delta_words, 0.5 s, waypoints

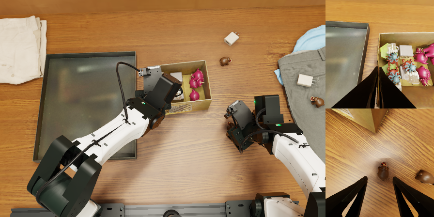R 228 857 236, -25 92 30, 81 2 59, 56. L -39 808 352, -6 76 65, 100 1 9, 5. Camera 898, -1 94 34, 100 1 0

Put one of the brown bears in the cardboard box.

R right 3 down 35 away 7 tipnear 3 cw 4 tipright 4 close 1 L right 1 tipaway 0 close 5
